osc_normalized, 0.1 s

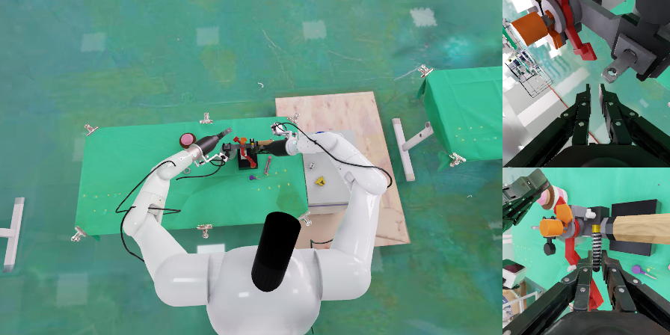R 513 -2 214, 22 63 -74, 3 -76 -64, 13. L 621 118 221, 64 -54 -54, -6 67 -74, 12. Camera 55 30 1415, 30 -1 -95, -3 -100 0

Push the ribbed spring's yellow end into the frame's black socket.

[0.010, 0.001, 0.004, 0.000, 0.000, 0.000, 1.00, 0.000, 0.000, 0.000, 0.000, 0.000, 0.000, 0.75]
